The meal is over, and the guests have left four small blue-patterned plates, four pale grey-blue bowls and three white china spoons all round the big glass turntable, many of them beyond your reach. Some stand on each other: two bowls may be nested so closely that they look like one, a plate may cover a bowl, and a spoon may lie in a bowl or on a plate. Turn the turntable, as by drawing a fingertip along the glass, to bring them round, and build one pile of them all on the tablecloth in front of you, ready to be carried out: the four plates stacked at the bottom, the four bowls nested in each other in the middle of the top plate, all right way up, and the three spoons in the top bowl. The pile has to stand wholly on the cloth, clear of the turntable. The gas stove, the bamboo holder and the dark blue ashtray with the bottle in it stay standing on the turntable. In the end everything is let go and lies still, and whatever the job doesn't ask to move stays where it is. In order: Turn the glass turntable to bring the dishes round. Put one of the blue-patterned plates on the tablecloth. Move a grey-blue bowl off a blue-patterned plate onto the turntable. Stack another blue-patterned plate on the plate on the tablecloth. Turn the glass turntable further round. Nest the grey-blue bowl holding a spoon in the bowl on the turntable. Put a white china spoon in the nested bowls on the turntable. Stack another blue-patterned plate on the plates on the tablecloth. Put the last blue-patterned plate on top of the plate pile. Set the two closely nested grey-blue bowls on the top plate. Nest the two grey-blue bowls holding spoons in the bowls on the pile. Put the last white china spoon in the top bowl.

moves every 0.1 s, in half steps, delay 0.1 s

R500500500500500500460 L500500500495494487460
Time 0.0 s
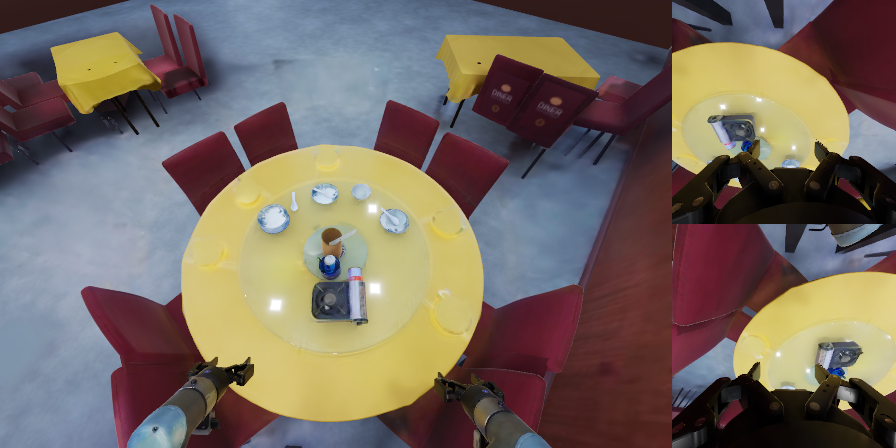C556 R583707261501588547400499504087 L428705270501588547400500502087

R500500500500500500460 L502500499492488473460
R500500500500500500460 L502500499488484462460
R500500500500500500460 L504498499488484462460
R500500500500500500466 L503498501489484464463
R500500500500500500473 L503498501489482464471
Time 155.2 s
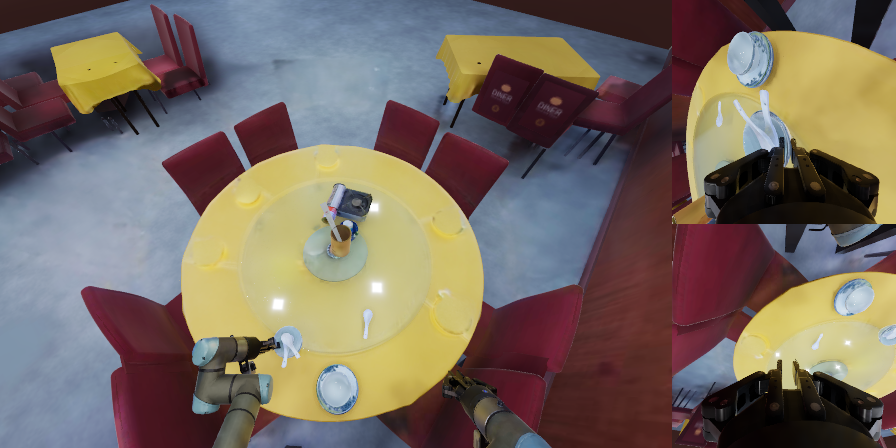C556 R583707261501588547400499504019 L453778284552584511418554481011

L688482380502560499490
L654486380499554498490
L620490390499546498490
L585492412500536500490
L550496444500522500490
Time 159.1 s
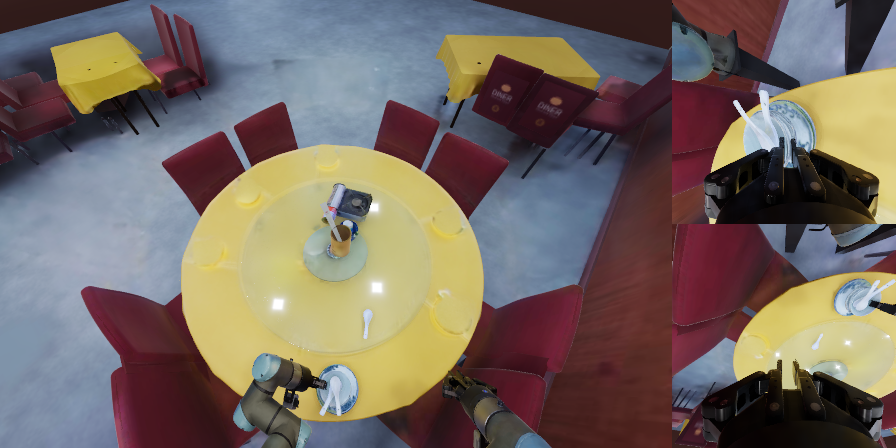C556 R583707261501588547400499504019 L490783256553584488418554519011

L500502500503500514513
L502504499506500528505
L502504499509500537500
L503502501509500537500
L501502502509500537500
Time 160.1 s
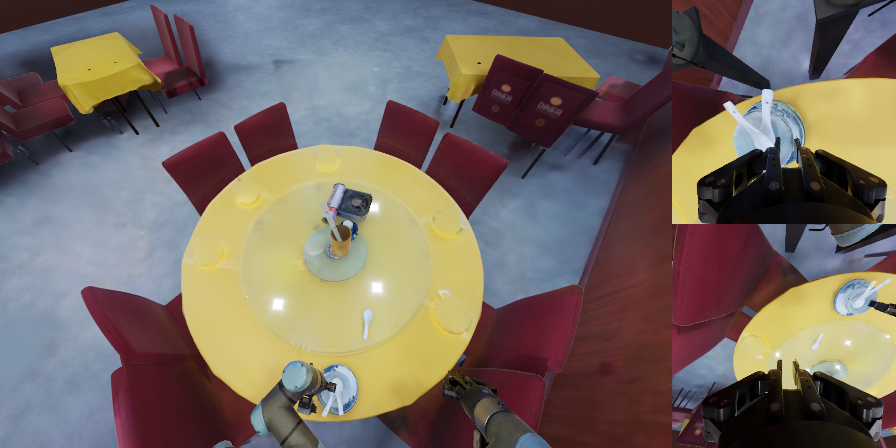C556 R583707261501588547400499504019 L489781256520598495405521522024

L428392518
L426392519
L427392516
L427392516
L427394516
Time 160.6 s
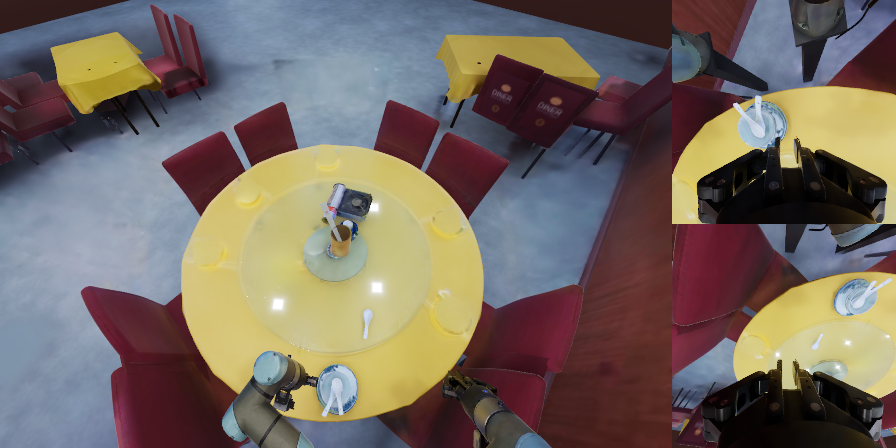C556 R583707261501588547400499504019 L473757259520598496405521522024

L428394518
L454432513
L481470505
hold
hold
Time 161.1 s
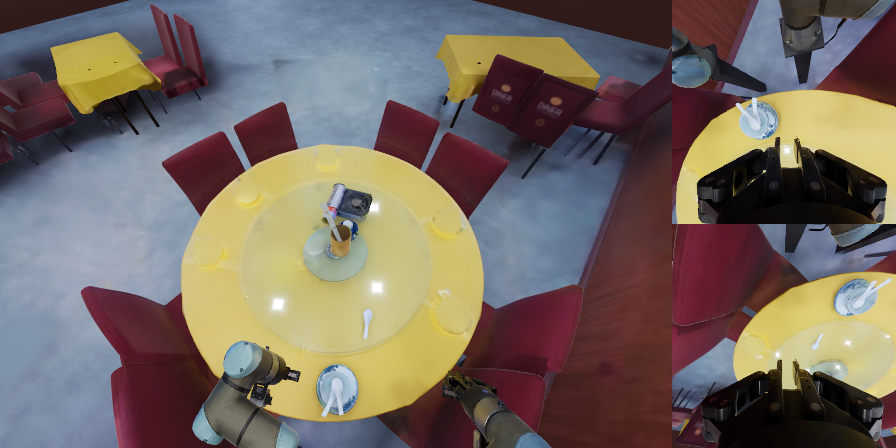C556 R583707261501588547400499504019 L463742262520598496405521522024

L507504508
L527508533499500504500
L560518570498498507500
L593530604498498511500
L624550625498496513500
L653574634501498515500
L674598632501496515500
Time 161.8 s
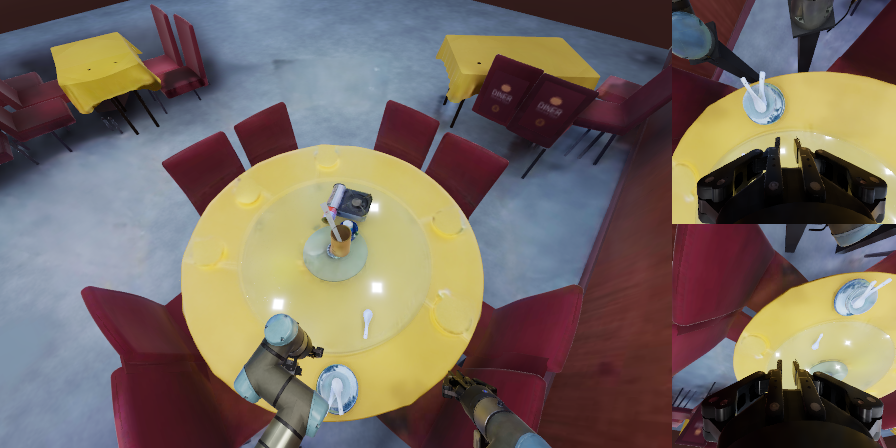C556 R583707261501588547400499504019 L485750284512599495403513520024

L686618619503498514500
L686632602504496516500
L676638580505498513500
L652630560504498511500
L618608538503498508500
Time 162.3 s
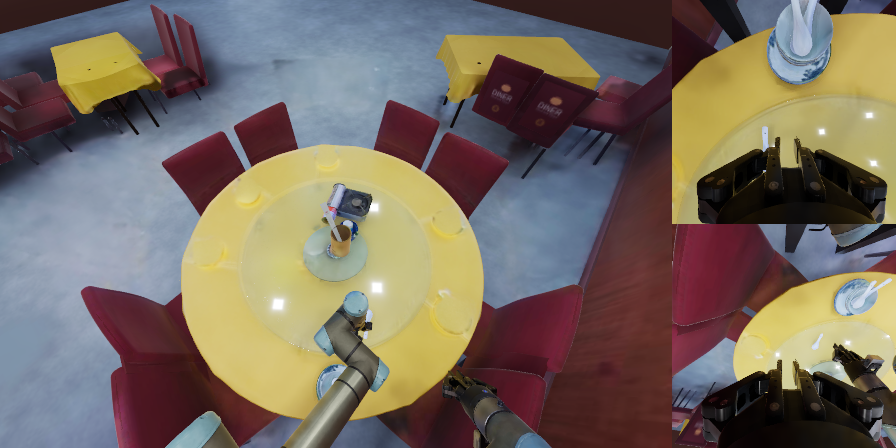C556 R583707261501588547400499504019 L525779306502600498402503519024

L573570520502498506500
L532532507
L507508502
hold
hold
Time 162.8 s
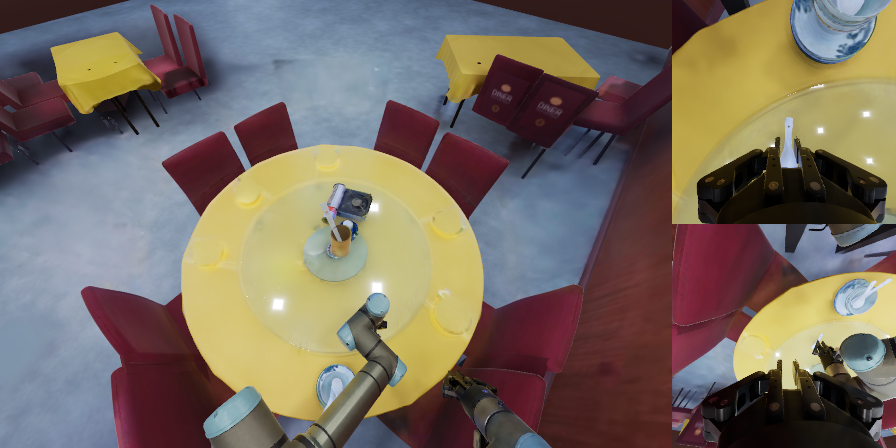C556 R583707261501588547400499504019 L534787309500600499402500518024

hold
L498508494500500500505
L497512491500500500505
L493518486500500500505
L493512488
L493512488
L496510489
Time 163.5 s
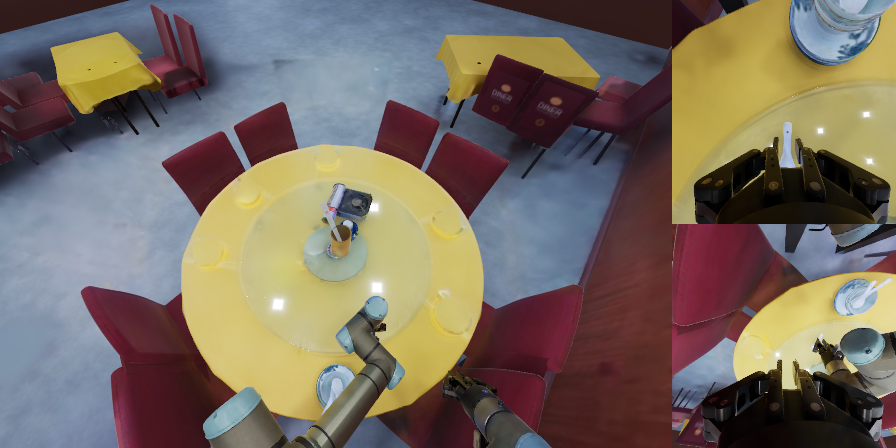C556 R583707261501588547400499504019 L533790307500600499402500518029

L497510491
L497508491
L497504492
L499506496
L499506498
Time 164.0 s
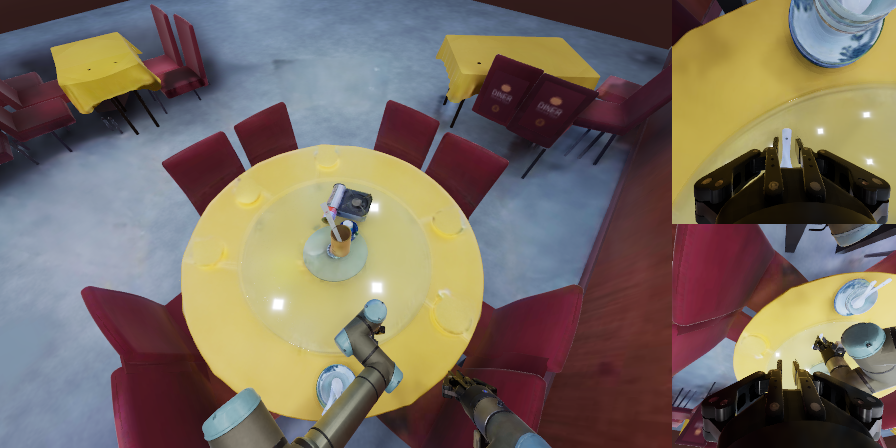C556 R583707261501588547400499504019 L532792305500600499402500518029

L500508500
L497510499
L500510500
L497508499
L497508499
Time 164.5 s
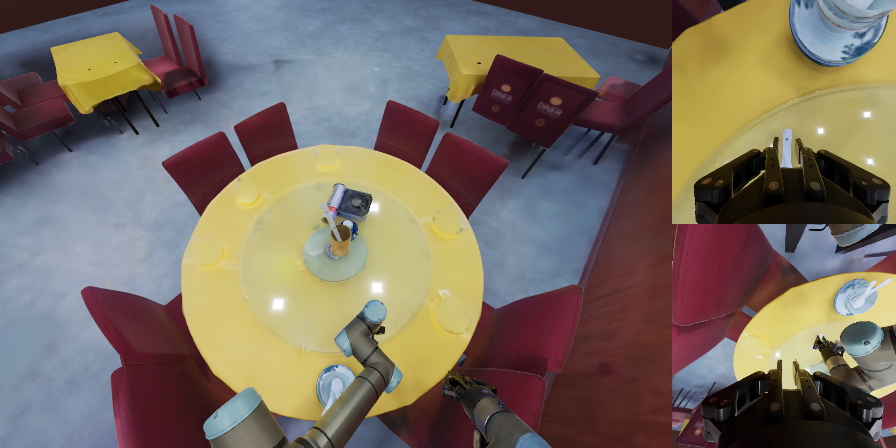C556 R583707261501588547400499504019 L532794305500600499402500518029

L497508499
L500508500
L499508498
L499508498
L497508499
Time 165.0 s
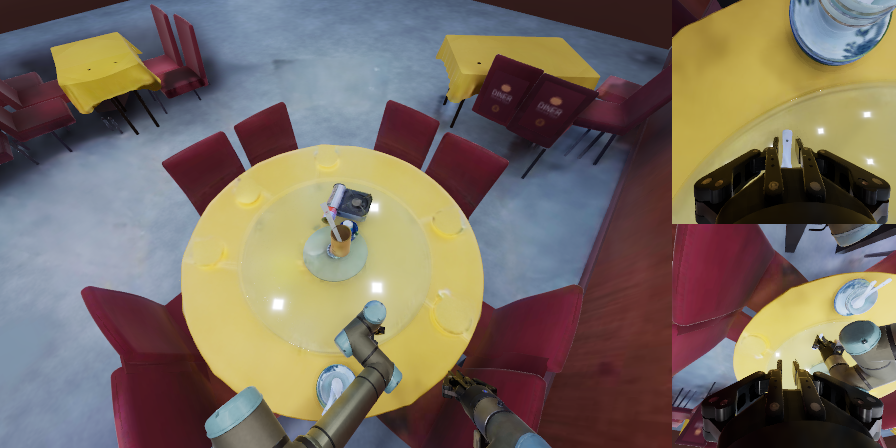C556 R583707261501588547400499504019 L532795305500600499402500518029

L500508500
L497508499
L499508498
L497506499
L500504500
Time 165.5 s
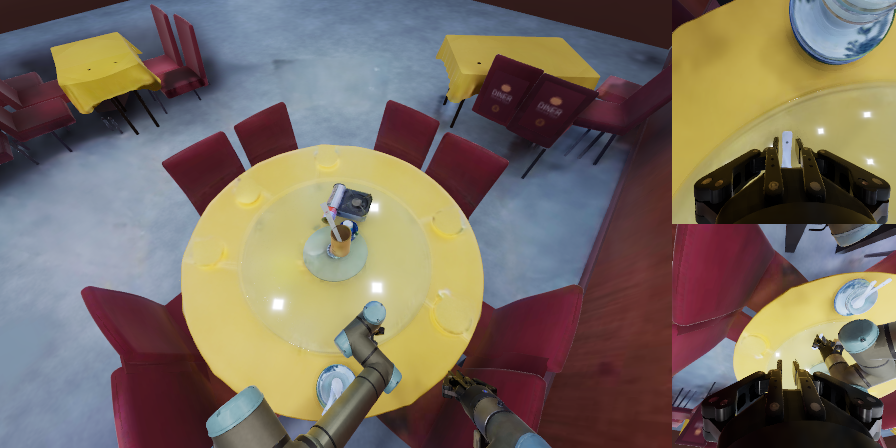C556 R583707261501588547400499504019 L532796305500600499402500518029

hold
hold
hold
hold
L500502500500500500470
L500500500500500500470
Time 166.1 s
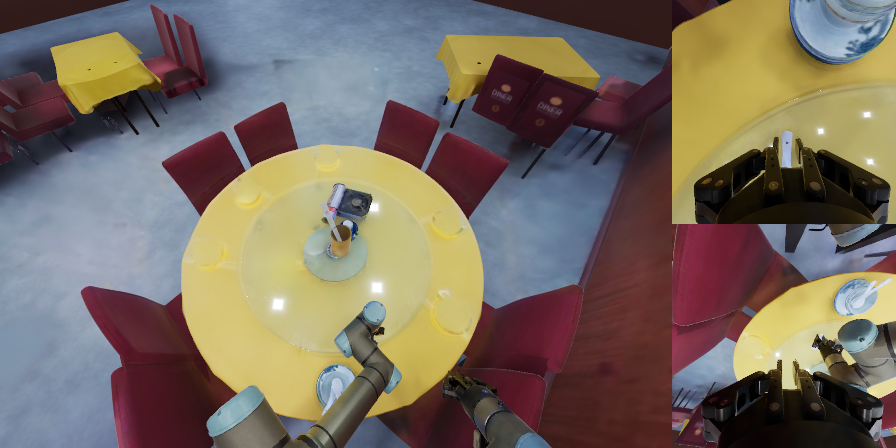C556 R583707261501588547400499504019 L532797305500600499402500518029

L500500500500500500471
L500500500500500500488
L500500500500500500488
L500500500500500500488
L500500500
L500500500
L500488500
L500476500
L500442500
L500416500
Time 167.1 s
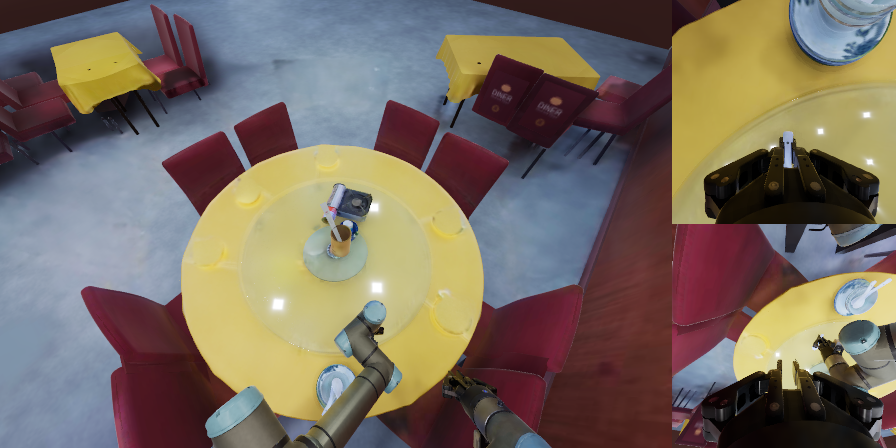C556 R583707261501588547400499504019 L532794305500600499402500518011

L500434500
L500470500
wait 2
L499496496
L496490484499492498490
L491480465496482495490
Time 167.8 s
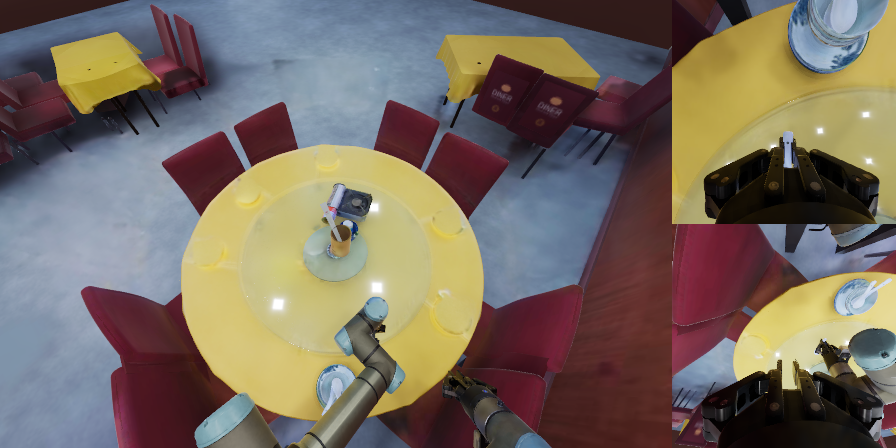C556 R583707261501588547400499504019 L532785304500600499402500517011

L488470445495470491490
L485462429492464490490
L481460413490456489490
L477458402486452490490
L472458395485448488490
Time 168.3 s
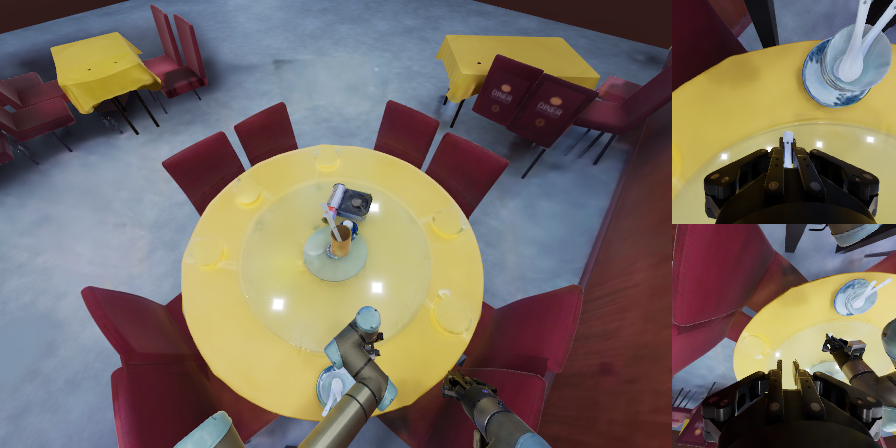C556 R583707261501588547400499504019 L529778290507600494401507491011

L468458390483446489490
L463462388481444490490
L463466386478444491490
L462474390478446491490
L462478397476450494490
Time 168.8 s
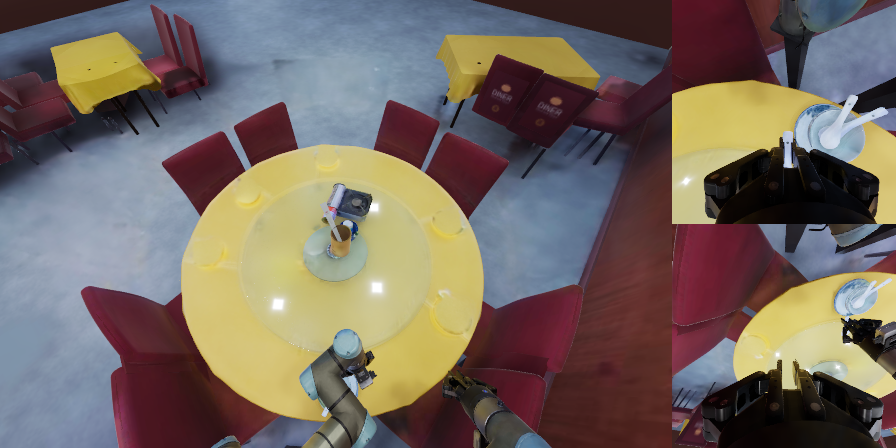C556 R583707261501588547400499504019 L521769265519597485414509449011

L466484406479456495490
L468488418480462497490
L473492431484468497490
L479494448487476498490
L488498466491484499490
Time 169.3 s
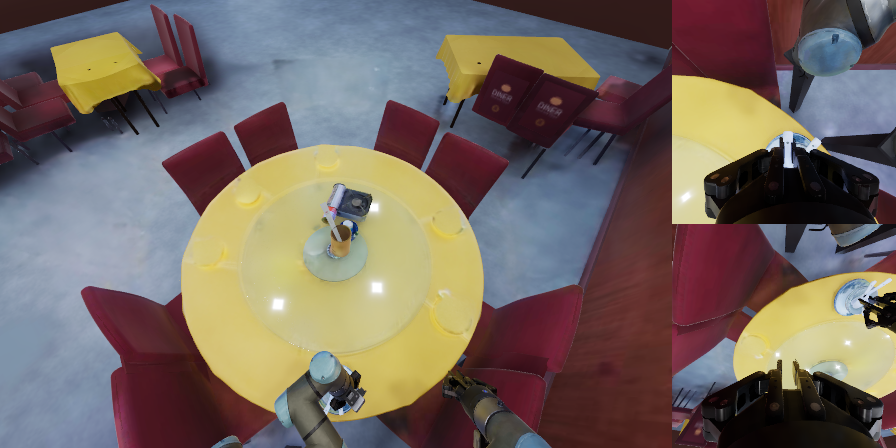C556 R583707261501588547400499504019 L514766246528593478435502424011

L495500485496494499490
hold
hold
hold
hold
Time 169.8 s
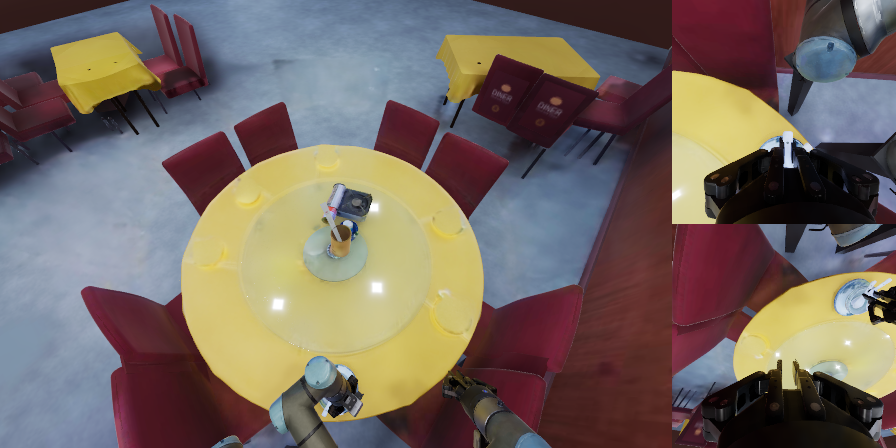C556 R583707261501588547400499504019 L513766243529593477438500421011

L500508500
L500516500
L500522500
L499522498
L499520498
L499518498
L500516500
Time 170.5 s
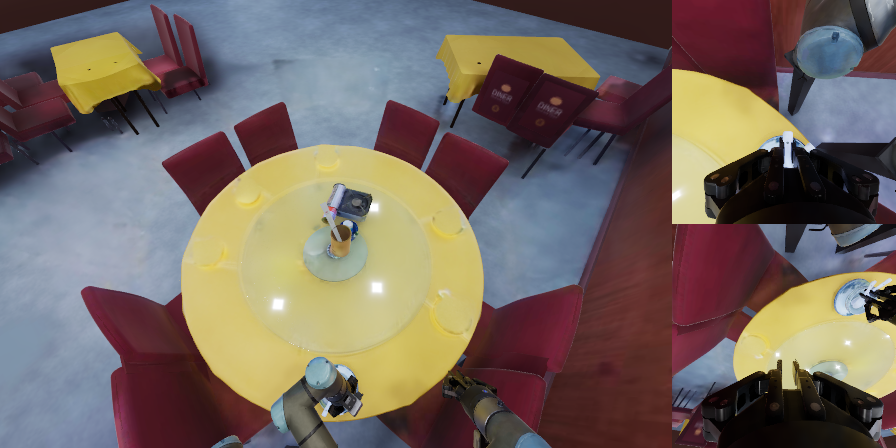C556 R583707261501588547400499504019 L513771243530593477438500421011

L499514498
L499514498
L499512498
L500512500
L499510498
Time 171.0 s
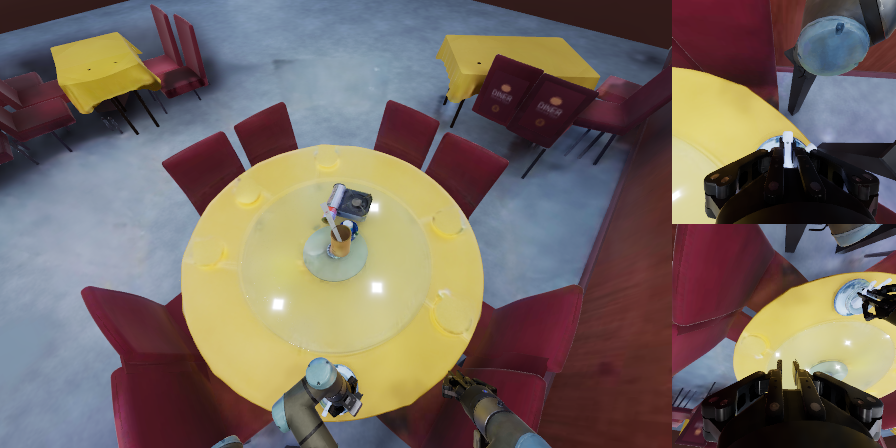C556 R583707261501588547400499504019 L513773243530593477438500421011

L499510498
L499510498
L500508500
L500508500
L499508498
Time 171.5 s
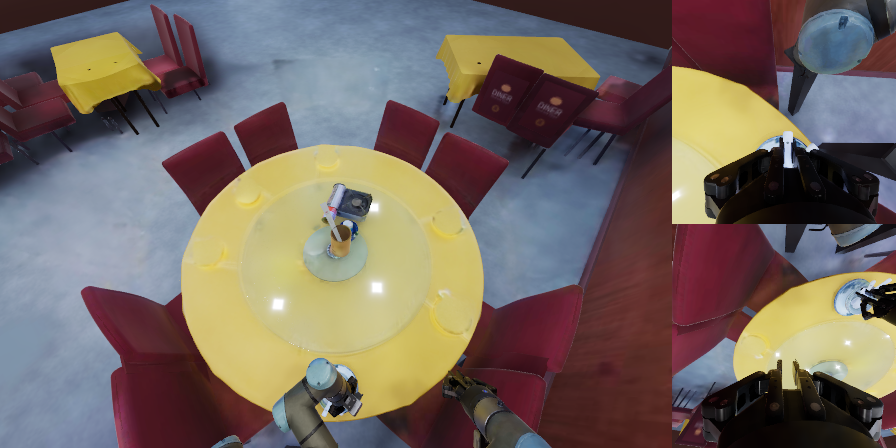C556 R583707261501588547400499504019 L513775243530593477438500421011

L499508498
L497508499
L497508499
L497508499
L499508498
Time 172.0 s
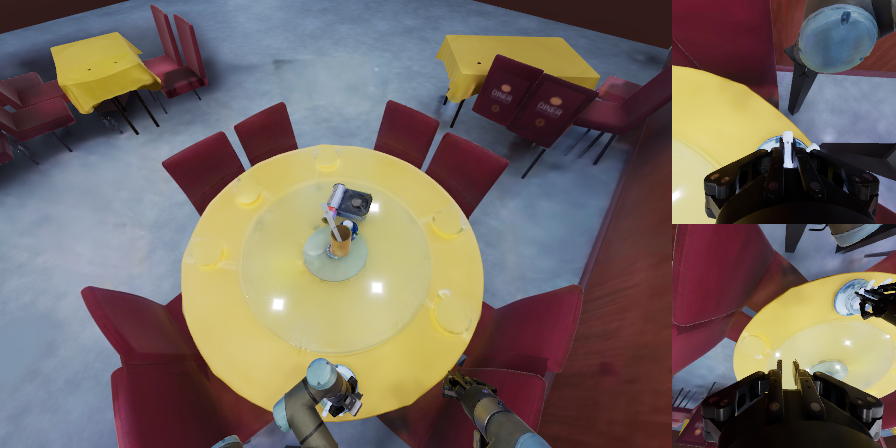C556 R583707261501588547400499504019 L513776243530593477438500421011

L499508498
L499508498
L497506499
L498504501
L497504499
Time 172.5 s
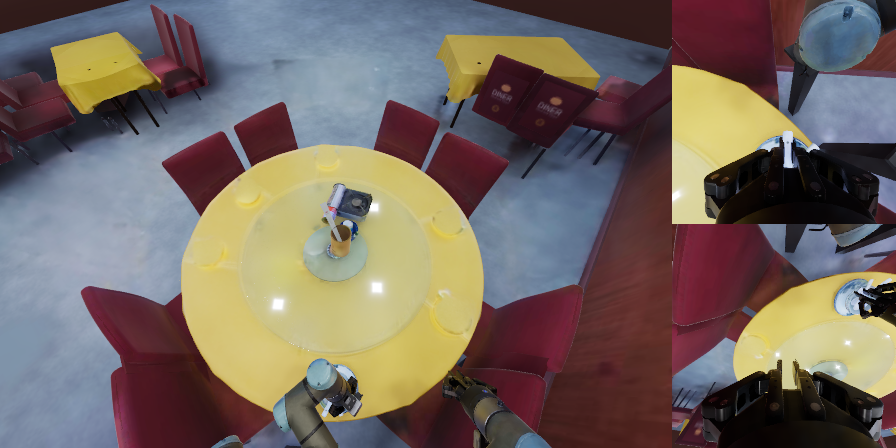C556 R583707261501588547400499504019 L513777243530593477438500421011

hold
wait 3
L500500500500498500514
L500500500500498500513
L500498500500500500513
L500496500500500500505
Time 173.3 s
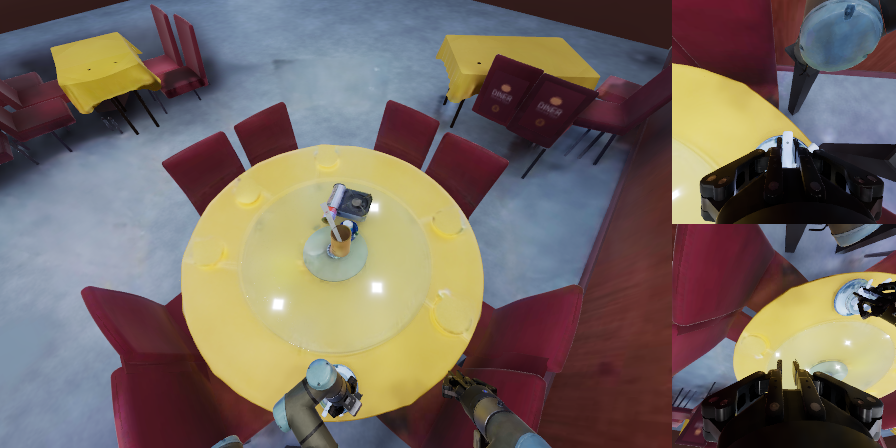C556 R583707261501588547400499504019 L513777243530593477439500421024

L500468500
L501440502
L475408503
L448400504
L427390505
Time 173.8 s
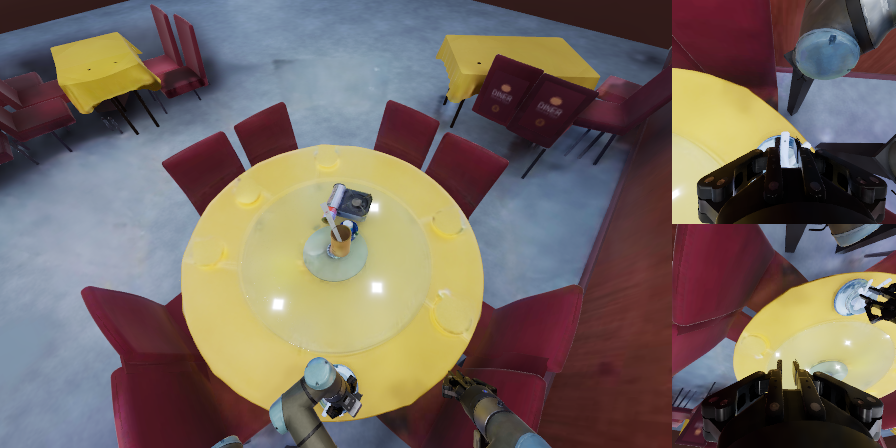C556 R583707261501588547400499504019 L510767243529593477439500421024

L427392505
L427392505
L426392506
L426390506
L425390504
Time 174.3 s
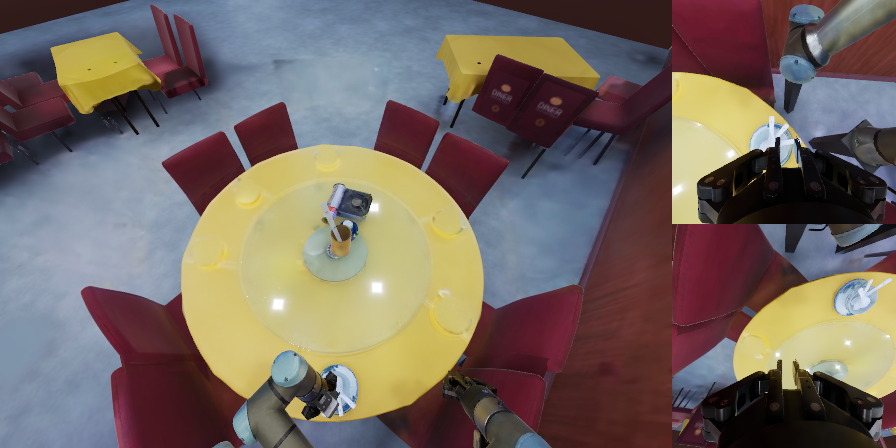C556 R583707261501588547400499504019 L494742244529593477439500421024

L454430502
L481470501
hold
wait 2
L511516507501500502500
L540556515502500506500
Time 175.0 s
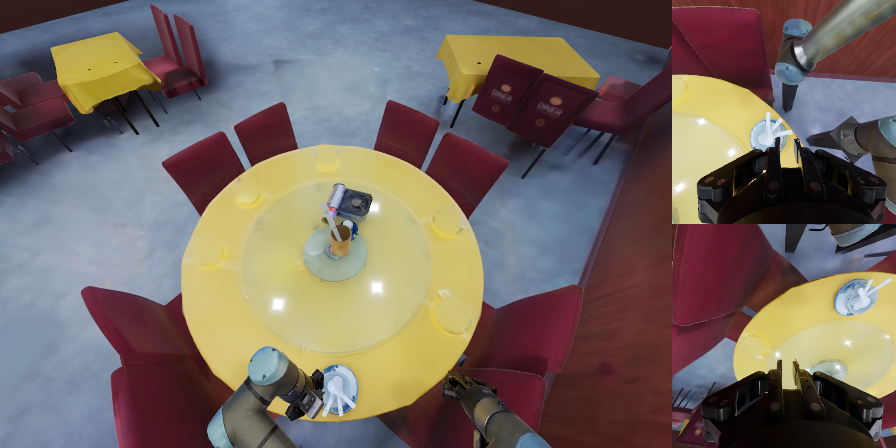C556 R583707261501588547400499504019 L486731244530593477439500421024

L572610523505502509500
L595650516508502510500
L595662504508500510500
L580644492508500510500
L550598490505500507500
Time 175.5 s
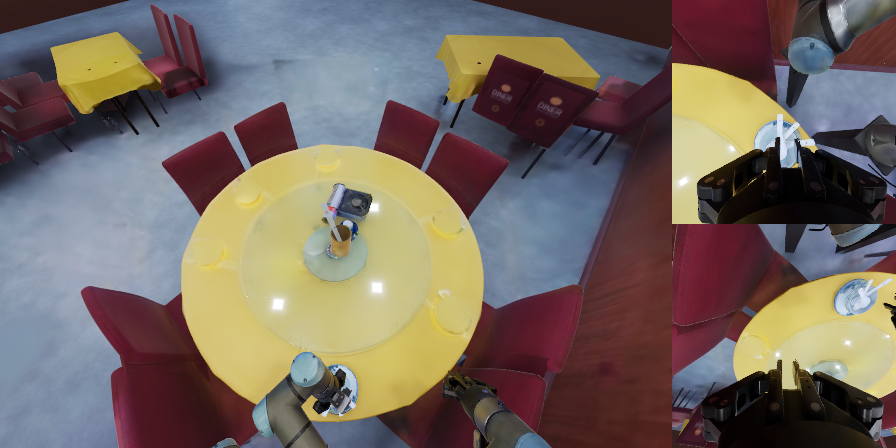C556 R583707261501588547400499504019 L503758247524595481438500421024

L521544494
L504510499
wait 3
L508504497
L512510493
L516512492
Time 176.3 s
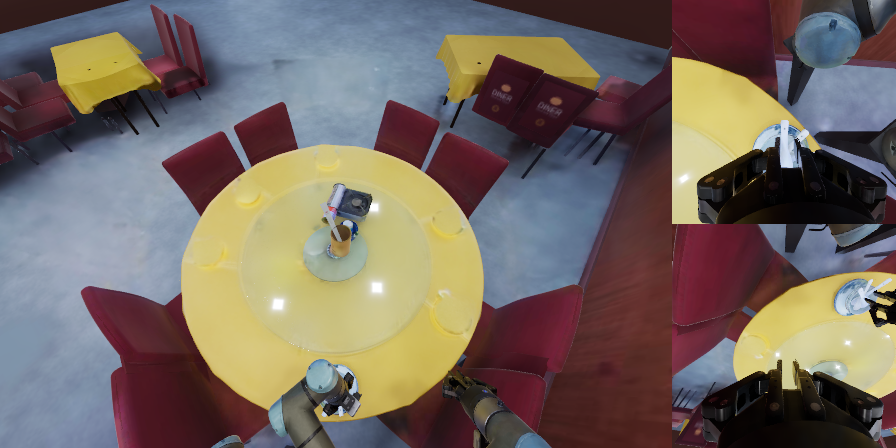C556 R583707261501588547400499504019 L508767245521596483438500421024

L514512491
L512510493
L511510494
L511508494
L509506495
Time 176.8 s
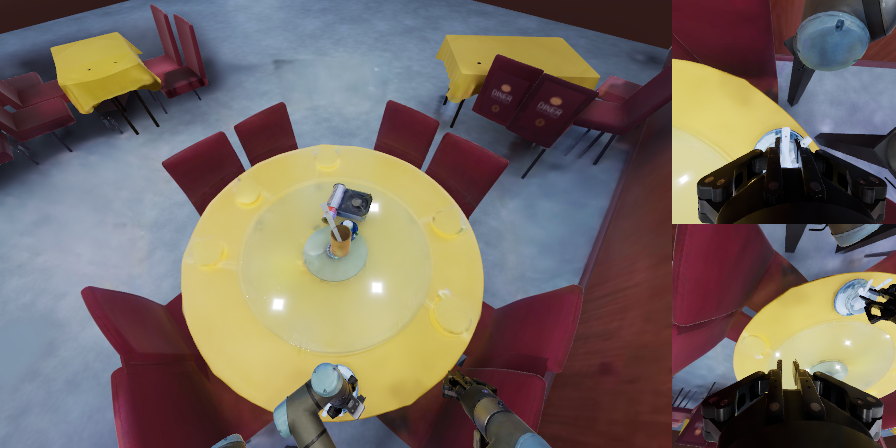C556 R583707261501588547400499504019 L511770244522596483438500421024

L507504495
L504506499
L504508499
L502510499
L502508499
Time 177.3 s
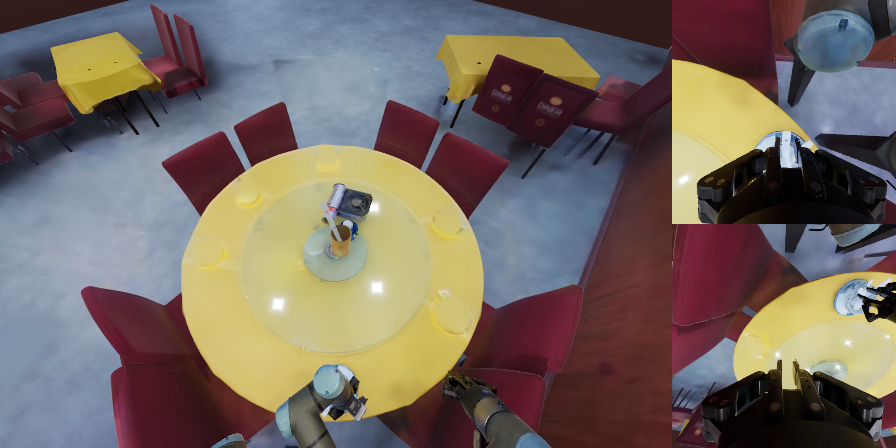C556 R583707261501588547400499504019 L512771243522596483438500421024

L502508499
L502508499
L502508499
L500506500
L502506499
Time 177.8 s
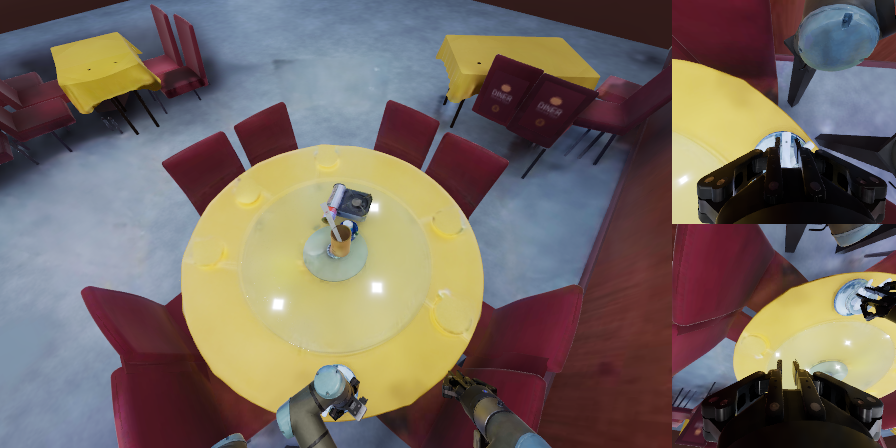C556 R583707261501588547400499504019 L513773243522596483438500421024

L502506499
L502506499
L500506500
L500506500
L502506499
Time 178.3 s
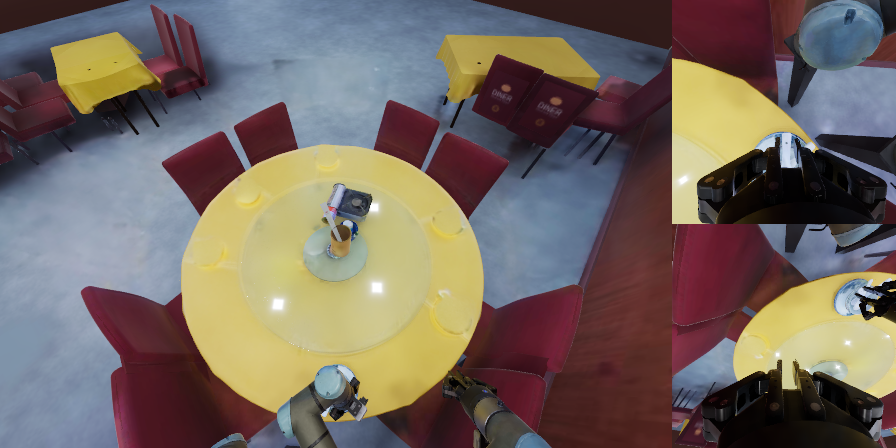C556 R583707261501588547400499504019 L513774243522596483438500421024

L502506499
L502506499
L500504500
hold
hold
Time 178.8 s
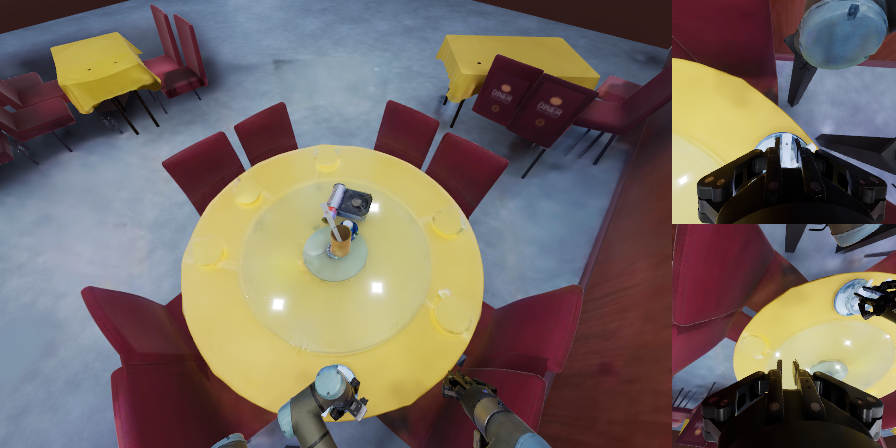C556 R583707261501588547400499504019 L513775242521596483438500421024

hold
L500500500502500499475
L500500500502500499475
L500500500500500500476
L500498500500500500489
L500498500500500500489
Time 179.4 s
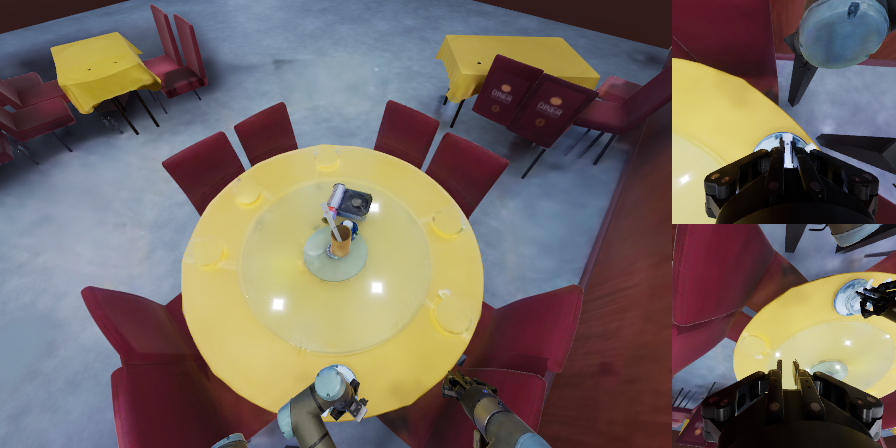C556 R583707261501588547400499504019 L513775242521596483438500421011

L502498499500502500489
hold
hold
hold
hold
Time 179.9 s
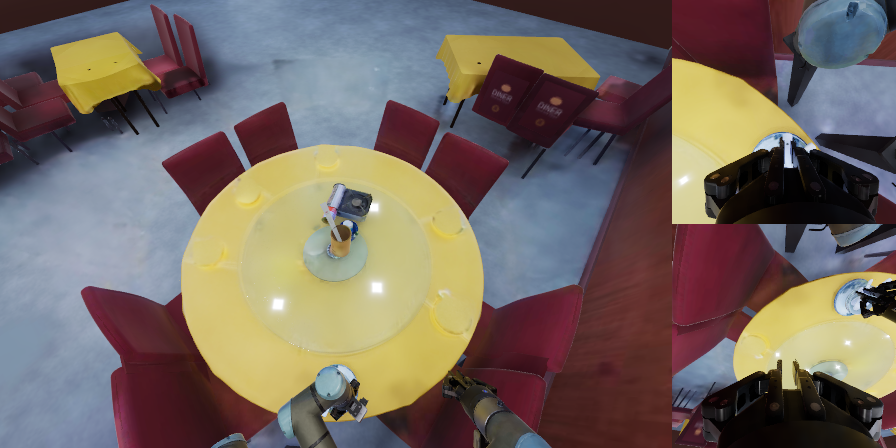C556 R583707261501588547400499504019 L513775242521596483438500422011

L500488500
L500480500
L503486509504496505490
L504500518507492508490
L506508521509492512490
L505508519508492510490
